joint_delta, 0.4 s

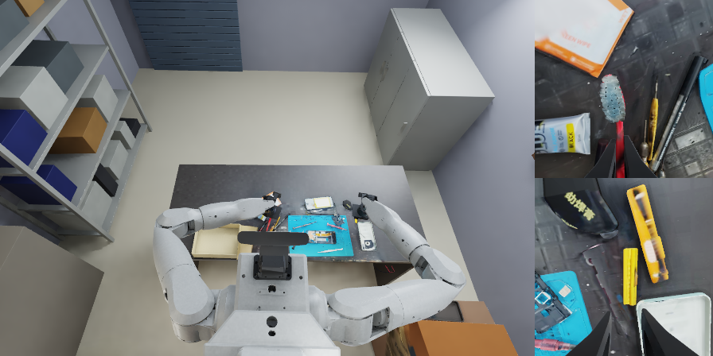R joints -44 -68 68 88 -117 -48 -40, 553 -467 58, 17 -2 -99, -15 -99 -1, 23. L joints 64 32 -94 -93 123 37 -56, 559 -8 60, 23 -11 -97, -39 -92 2, 7. Camera -118 12 1424, 55 1 -83, 1 -100 0

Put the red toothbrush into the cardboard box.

R496502499498496494496501 L540577480416424587593493
